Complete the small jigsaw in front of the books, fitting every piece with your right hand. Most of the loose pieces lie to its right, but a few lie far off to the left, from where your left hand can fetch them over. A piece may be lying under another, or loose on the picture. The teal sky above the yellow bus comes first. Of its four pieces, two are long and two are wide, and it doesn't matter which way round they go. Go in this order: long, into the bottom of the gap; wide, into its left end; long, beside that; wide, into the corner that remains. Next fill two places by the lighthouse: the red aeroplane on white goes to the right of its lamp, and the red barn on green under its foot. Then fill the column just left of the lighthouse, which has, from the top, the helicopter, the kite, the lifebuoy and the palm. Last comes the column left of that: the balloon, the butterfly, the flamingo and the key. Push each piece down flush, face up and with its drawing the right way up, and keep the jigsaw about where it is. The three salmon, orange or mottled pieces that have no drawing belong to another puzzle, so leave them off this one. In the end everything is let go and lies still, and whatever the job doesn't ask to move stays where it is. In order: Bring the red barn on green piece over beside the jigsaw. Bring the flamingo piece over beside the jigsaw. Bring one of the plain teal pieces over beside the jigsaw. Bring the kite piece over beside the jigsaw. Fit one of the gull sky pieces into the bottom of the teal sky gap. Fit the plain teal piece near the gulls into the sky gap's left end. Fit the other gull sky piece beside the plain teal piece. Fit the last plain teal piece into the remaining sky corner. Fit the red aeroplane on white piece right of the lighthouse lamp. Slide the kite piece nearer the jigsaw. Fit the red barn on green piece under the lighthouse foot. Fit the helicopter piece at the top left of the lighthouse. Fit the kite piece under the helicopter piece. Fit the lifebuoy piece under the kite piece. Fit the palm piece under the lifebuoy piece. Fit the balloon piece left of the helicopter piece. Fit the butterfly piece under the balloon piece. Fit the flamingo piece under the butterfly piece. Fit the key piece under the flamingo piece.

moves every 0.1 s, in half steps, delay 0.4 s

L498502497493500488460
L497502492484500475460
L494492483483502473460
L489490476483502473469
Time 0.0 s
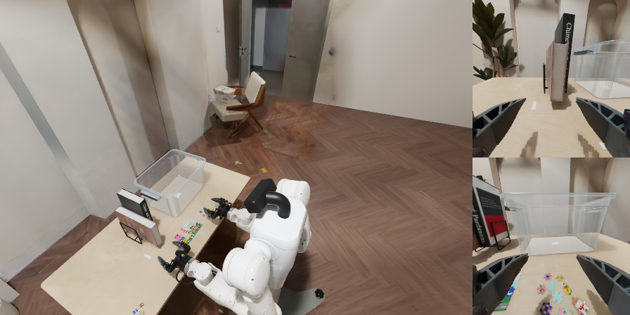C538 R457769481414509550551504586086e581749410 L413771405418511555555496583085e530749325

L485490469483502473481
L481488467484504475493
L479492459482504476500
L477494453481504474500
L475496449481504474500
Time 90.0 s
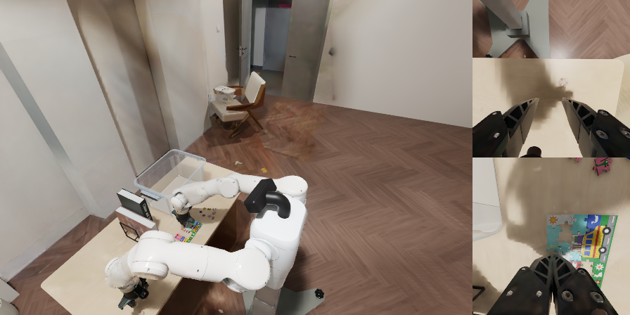C538 R424793455491600502590509458000e498692443 L397779351500600500456500410039e446654335

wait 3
R502502503
R503502505
R504500507
R500498504
R498498504
R498498504
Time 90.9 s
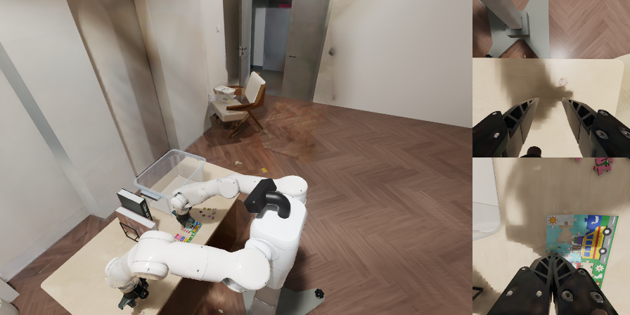C538 R424794455492600502590508458000e498692442 L397779351500600500456500410039e446654335

hold
hold
hold
hold
R497492499
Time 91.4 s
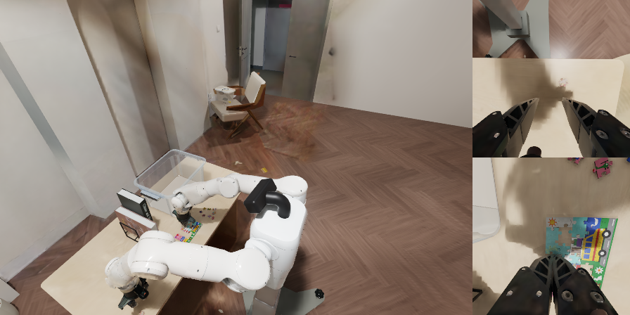C538 R424794456492600502590508458000e498692443 L397779351500600500456500410039e446654335

R499486498
R506488494499500498500
R510492489498502497500
R509496487498502494500
R509498487
R509502487500500496500
R511500488497500495500
R505500490
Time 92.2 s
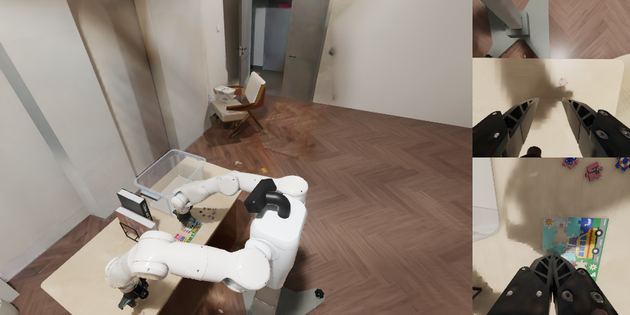C538 R426792455494600502590506458000e498689444 L397779351500600500456500410039e446654335

R505500492
R500498496
hold
hold
hold
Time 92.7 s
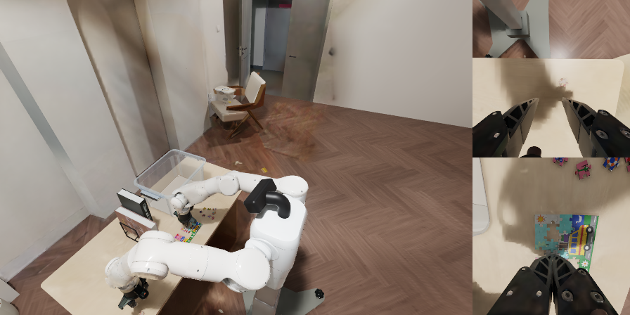C538 R428792453497600501591503458000e498688443 L397779351500600500456500410039e446654335

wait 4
R503500508
R504502514501500497500
R506504517e502510503
R505506516
R507506512
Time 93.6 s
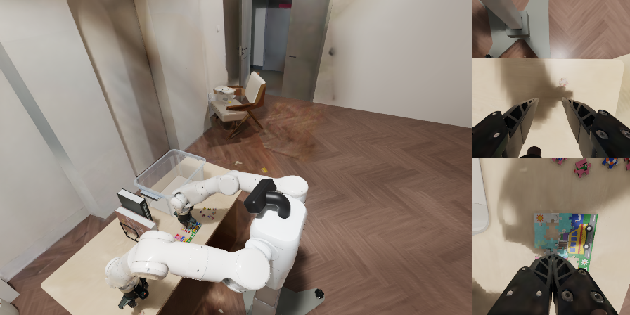C538 R428792453497600501591503458000e498688443 L397779351500600500456500410039e446654335

R507508507
R509512504
R507512500
R506508501
R503504501
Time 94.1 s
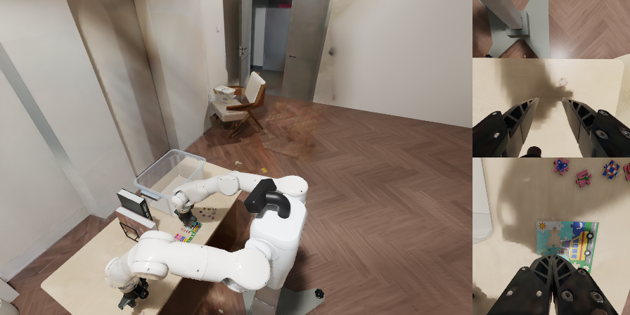C538 R429792456498600501590502457000e498689444 L397779351500600500456500410039e446654335

R503502501
R503502501
R503502501
hold
hold
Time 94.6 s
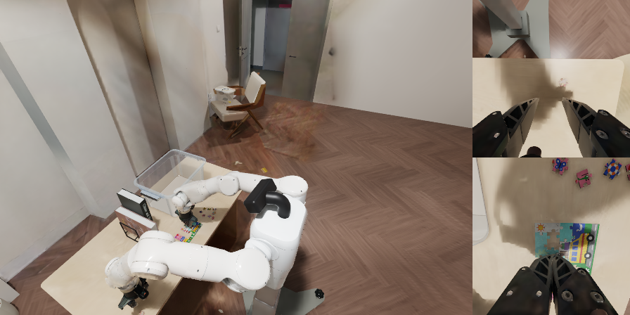C538 R429793456498600501590502457000e498690444 L397779351500600500456500410039e446654335

hold
hold
R502502499
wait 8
R502502499499500498500
hold
hold
R498492501
R496484500
R492486495
R492492491
R493498485e499496498
R493498488
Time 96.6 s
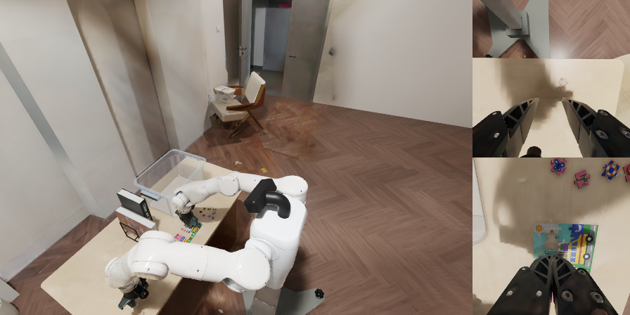C538 R430793456499600500591501458000e498690444 L397779351500600500456500410039e446654335

R493498493
R496498498
R496496498
R496496498
R494496499
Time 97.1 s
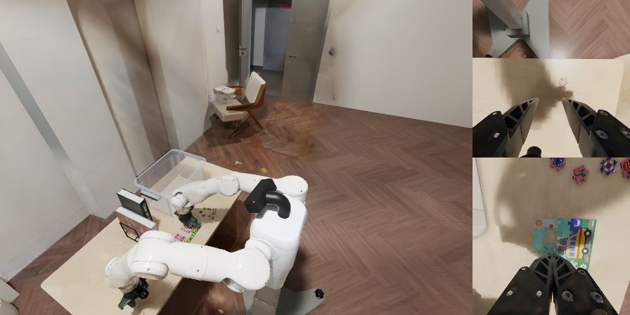C538 R430793454499600500591501458000e498690444 L397779351500600500456500410039e446654335

R496496500
hold
hold
hold
R508500502
R517500504
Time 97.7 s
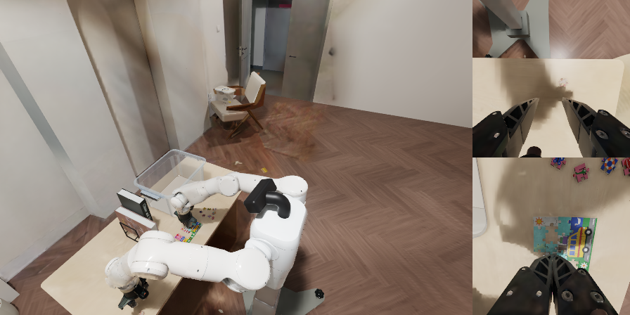C538 R429793454499600500591501458000e498689444 L397779351500600500456500410039e446654335

R518500505
R515498502
R515500502499500498500
R511500502
R506502501
R501504502
R501506502
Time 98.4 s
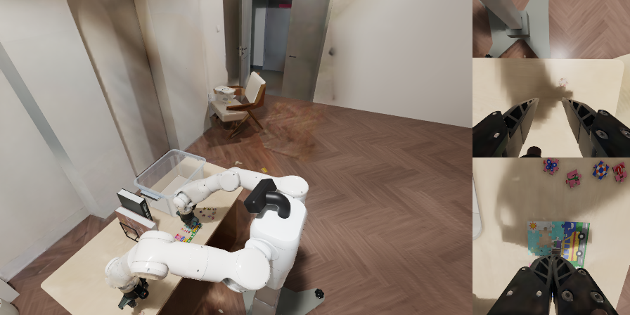C538 R433793454499600501591501458000e499685447 L397779351500600500456500410039e446654335

R501506502
R501506502
hold
hold
hold
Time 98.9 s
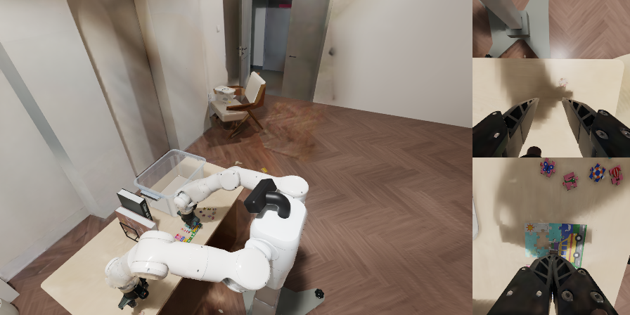C538 R434793454500600500591500458000e499684447 L397779351500600500456500410039e446654335

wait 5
R498500501
R496500500
hold
R496500498
hold
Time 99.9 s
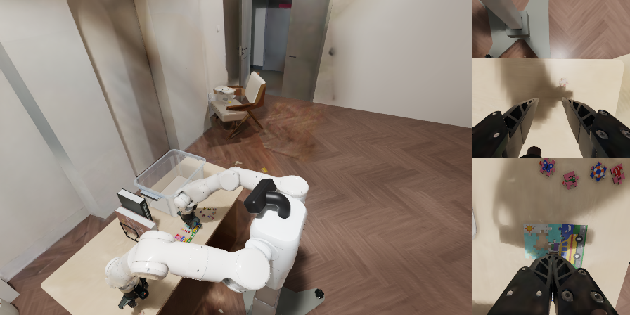C538 R434793455500600500591500458000e499685447 L397779351500600500456500410039e446654335

hold
hold
hold
hold
hold
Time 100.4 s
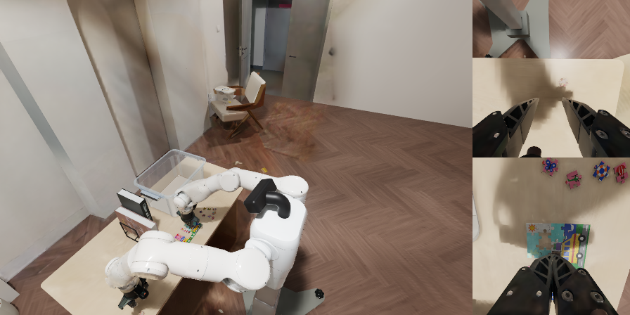C538 R433793455499600500591501458000e499686447 L397779351500600500456500410039e446654335

hold
R501496502
R501492502
R493492500
R486494500
R483500496
R485502495499500503500
R485502495
R489500498
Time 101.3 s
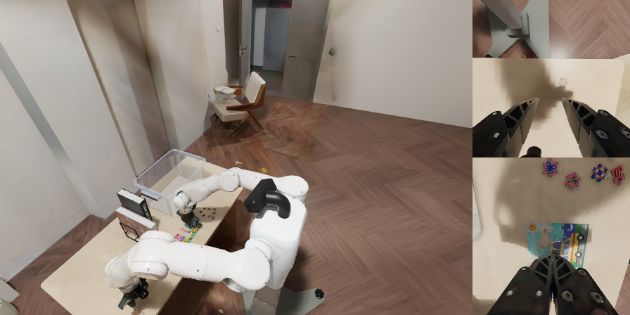C538 R432792455500600500591500458000e499686446 L397779351500600500456500410039e446654335

hold
hold
hold
hold
hold
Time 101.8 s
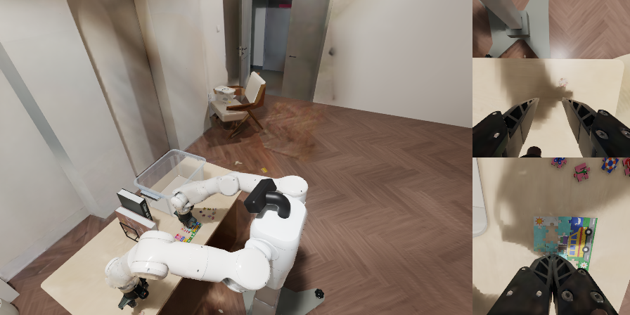C538 R429793454499600500591501458000e498690444 L397779351500600500456500410039e446654335

hold
R502500506
R503500512
R503502517
R502502515
R504506507
R505508504
R504506502
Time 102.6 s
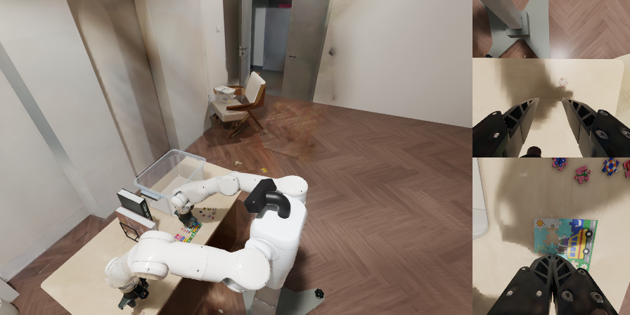C538 R429793455499600500591501458000e498690444 L397779351500600500456500410039e446654335

R501504502
hold
hold
hold
hold
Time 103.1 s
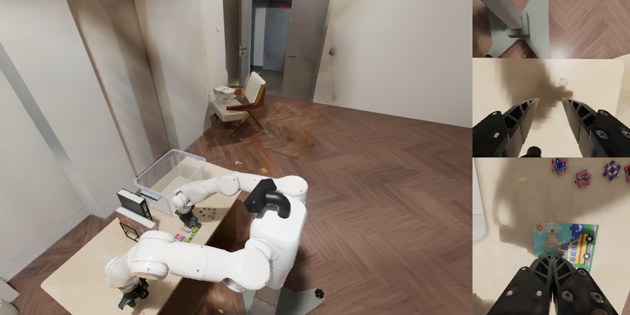C538 R430794456499600500591501458000e499691445 L397779351500600500456500410039e446654335

R502502499
hold
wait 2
R500492500
R497484502
R495488496
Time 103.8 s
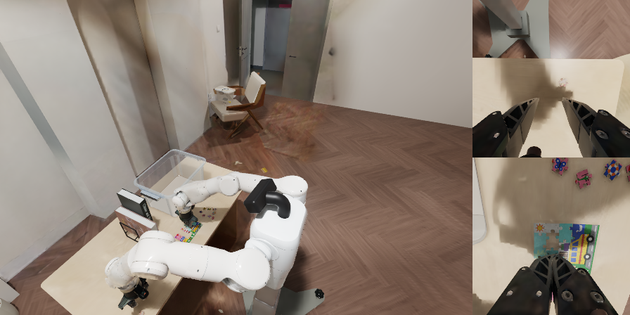C538 R430794456499600500591501458000e499691445 L397779351500600500456500410039e446654335

R494494490
R492498484
R493498485
R496498490
R498498494
R497496495
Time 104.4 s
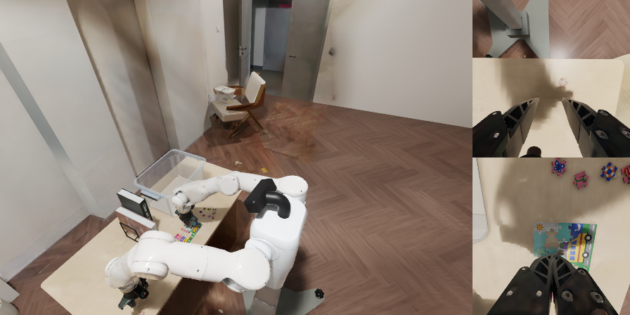C538 R430793455499600501591501458000e498690445 L397779351500600500456500410039e446654335

R495496496
R496496498
R496496498
hold
hold
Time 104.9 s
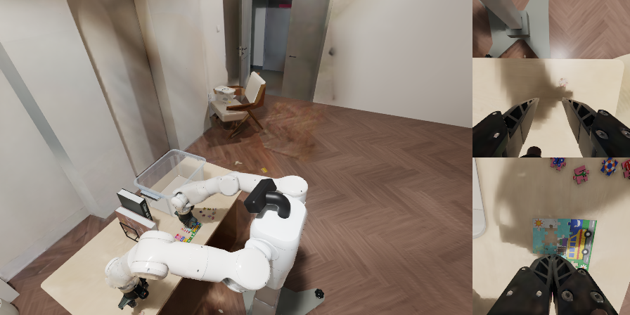C538 R430793454499600500591501458000e498690444 L397779351500600500456500410039e446654335

hold
R486500511502500506500
R478500521505500511500
R482502521504500510500
R488502515502500506500
R486502516503500508500
R490506514502500506500
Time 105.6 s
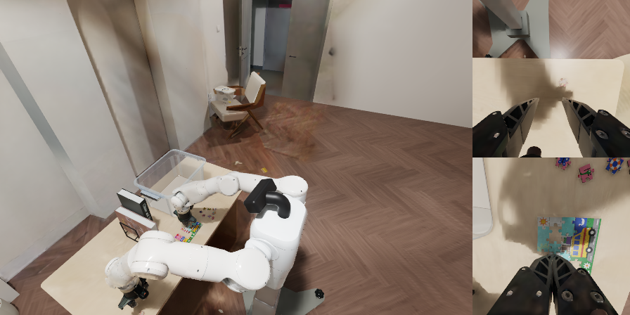C538 R427792455496600501591504458000e498690444 L397779351500600500456500410039e446654335

R493506511502500503500
R491506513502500503500
R494506509502500503500
R499508506
R502510503
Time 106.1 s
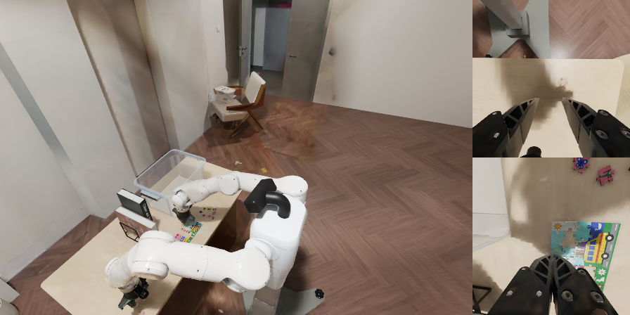C538 R423792459489599503590511458000e499690445 L397779351500600500456500410039e446654335

R504510502
R503508501
R503506501
R504504502
R504504502
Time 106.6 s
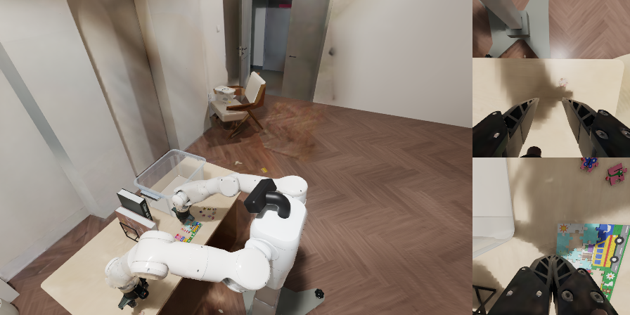C538 R421793460487599504589514458000e499692445 L397779351500600500456500410039e446654335

R504504502
R504504500
R503502501
hold
R499498503
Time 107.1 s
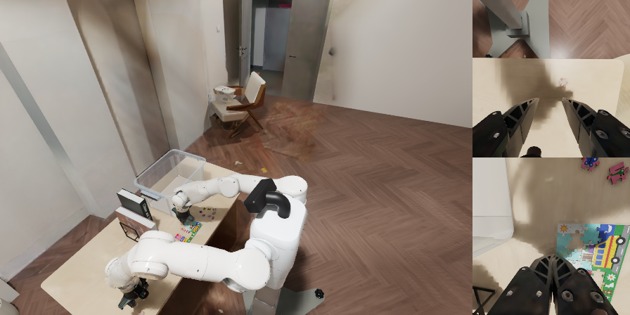C538 R422794460487599504590514458000e499693444 L397779351500600500456500410039e446654335

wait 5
R502500499
R503500498
R505498497499500498500
R502498496
hold
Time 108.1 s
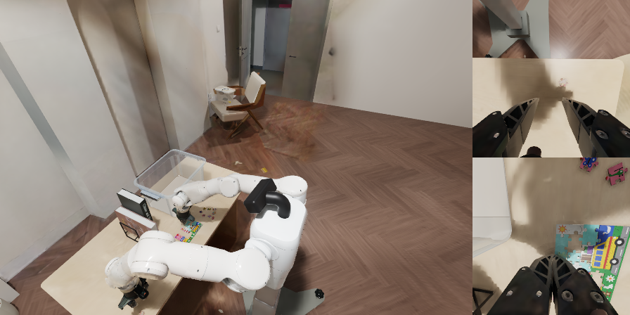C538 R422794460487599504590513458000e499693444 L397779351500600500456500410039e446654335

hold
R500502496
R500502496
R501502494
hold
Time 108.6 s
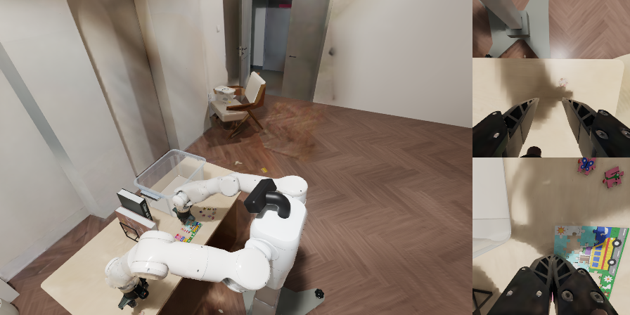C538 R423794460488599504590513458000e499692445 L397779351500600500456500410039e446654335

hold
R497498502
hold
hold
R503502498
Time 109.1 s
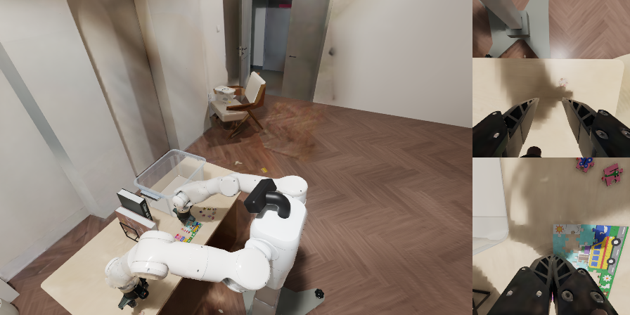C538 R423794460488599504590512458000e499692445 L397779351500600500456500410039e446654335

hold
hold
R498498504
R498498504
hold
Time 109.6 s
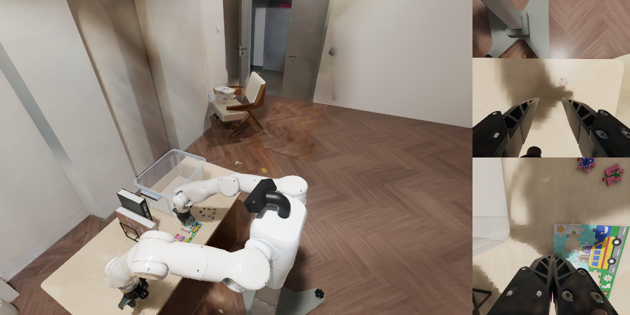C538 R423794460488599504590513458000e499692445 L397779351500600500456500410039e446654335

hold
hold
hold
hold
R502502499
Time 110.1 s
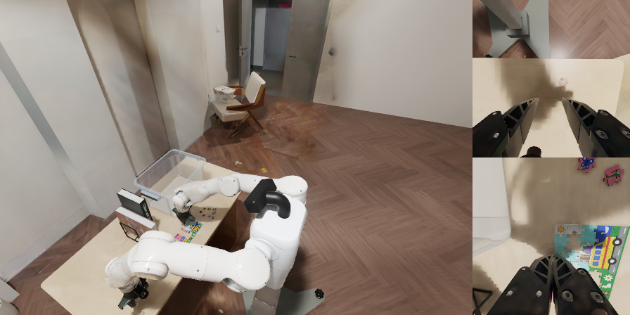C538 R423794460488599504590513458000e499692445 L397779351500600500456500410039e446654335

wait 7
R500494500
R498488501
R505486490498500497500
R513490480497500492500
R516494476496500490500
R506494484
R504494488498500497500
R506496487500500496500
R506498484500498496500
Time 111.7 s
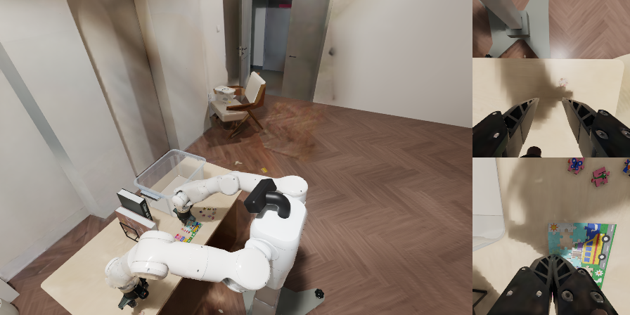C538 R425793458492600503590508458000e499690445 L397779351500600500456500410039e446654335

R506498484498498497500
R509496487498500497500
R507496489500500496500
R503496493
R499496498
